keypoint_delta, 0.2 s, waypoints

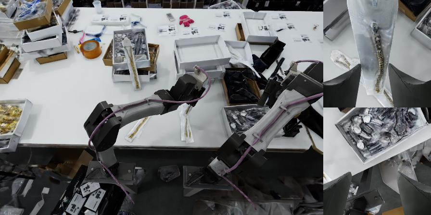R 422 595 350, 24 86 46, 88 1 -47, 69. L 155 692 481, 61 48 63, 71 1 -70, 42. Camera 878, 0 86 51, 100 0 0

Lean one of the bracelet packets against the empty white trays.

R500500500496500502504500498 L514506497457481562462481522
